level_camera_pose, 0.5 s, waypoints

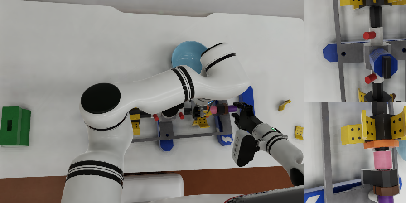R 418 799 175, -8 79 60, -8 -61 79, 33. L 244 721 167, 17 98 2, -4 -1 100, 28. Camera 892, 16 96 23, 99 -17 0
R605700294492579560492439579033 L561680292517598502496499600028

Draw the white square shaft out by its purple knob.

R604703296492580560492440579033 L561680292517598502496499600026
